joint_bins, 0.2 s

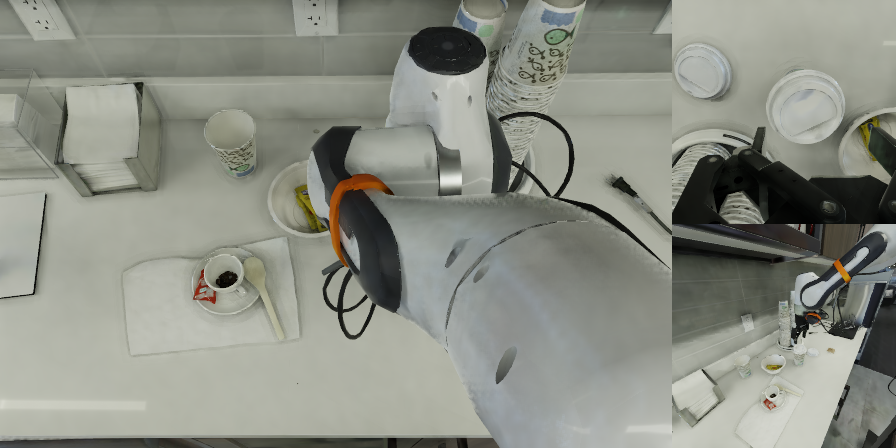R joints 14 14 -3 -117 1 135 4, 586 121 179, 3 1 -100, -14 99 0, 88. Camera 204 157 893, 44 7 -89, 14 -99 -1

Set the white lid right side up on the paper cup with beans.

128 129 128 129 128 128 128 255
